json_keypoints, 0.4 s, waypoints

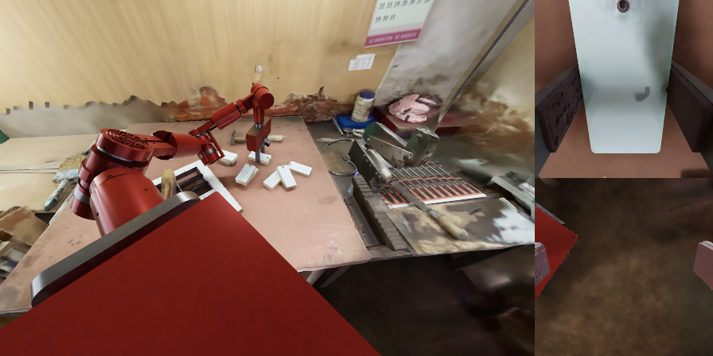R 369 -404 144, 22 4 -97, 61 -79 10, 94. L 520 521 15, 0 0 -100, -91 -40 0, 48. Base. Head 46 47. Camera 95 42 559, 48 48 -74, 71 -70 1
{"right": {"points": [342.4, -409.0, 260.6, 334.0, -358.9, 137.8, 403.4, -448.5, 149.4]}, "left": {"points": [519.7, 520.8, 134.6, 488.5, 507.0, 14.6, 551.1, 534.6, 14.7]}, "base": [0.0, 0.0, 0.000], "head": [0.798, 0.820]}

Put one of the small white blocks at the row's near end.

{"right": {"points": [342.2, -408.9, 260.7, 333.8, -358.8, 137.9, 403.3, -448.3, 149.5]}, "left": {"points": [519.2, 521.0, 161.5, 506.8, 516.1, 41.6, 530.6, 526.5, 41.5]}, "base": [-0.1, 0.0, 0.000], "head": [0.796, 0.817]}
